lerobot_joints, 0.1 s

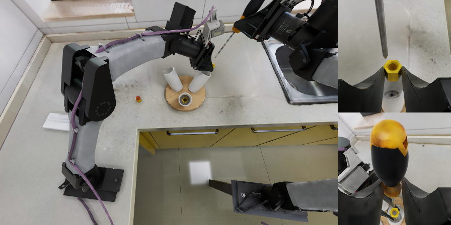R joints 4 99 69 29 -40 27, 488 -156 278, 73 69 -1, 61 -65 -46, 24. L joints -31 134 114 -19 47 19, 444 -95 138, 8 -90 -42, -97 -17 18, 24. Camera 47 9 555, 40 8 -91, 10 -99 -5
{"right_j1.pos": 3.7, "right_j2.pos": 98.6, "right_j3.pos": 69.4, "right_j4.pos": 28.8, "right_j5.pos": -39.7, "right_j6.pos": 27.0, "right_grip.pos": 28, "left_j1.pos": -31.0, "left_j2.pos": 134.0, "left_j3.pos": 114.1, "left_j4.pos": -18.6, "left_j5.pos": 46.6, "left_j6.pos": 18.8, "left_grip.pos": 28}

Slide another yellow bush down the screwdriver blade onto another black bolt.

{"right_j1.pos": 4.3, "right_j2.pos": 98.2, "right_j3.pos": 65.5, "right_j4.pos": 31.6, "right_j5.pos": -38.9, "right_j6.pos": 27.1, "right_grip.pos": 0, "left_j1.pos": -30.5, "left_j2.pos": 133.6, "left_j3.pos": 111.8, "left_j4.pos": -17.0, "left_j5.pos": 46.7, "left_j6.pos": 19.3, "left_grip.pos": 0}
